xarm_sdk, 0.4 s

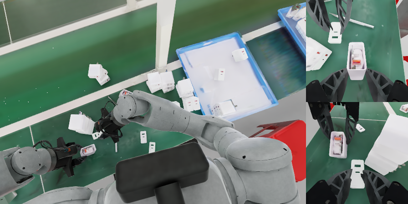R 236 201 48, -12 71 -70, 98 19 2, 23. L 173 284 46, 7 -39 -92, -98 -19 0, 28. Camera 77 7 823, 30 -7 -95, -24 -97 0
right.set_servo_cartesian([236.1, 200.5, 47.7, 178.2, -45.7, 102.5])
right.set_gripper_position(245)
left.set_servo_cartesian([172.8, 283.9, 45.7, 179.9, -23.5, -79.1])
left.set_gripper_position(305)

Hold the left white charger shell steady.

right.set_servo_cartesian([234.5, 195.4, 71.8, 175.3, -54.7, 103.1])
right.set_gripper_position(195)
left.set_servo_cartesian([172.8, 283.9, 45.7, 180.0, -23.5, -79.2])
left.set_gripper_position(158)
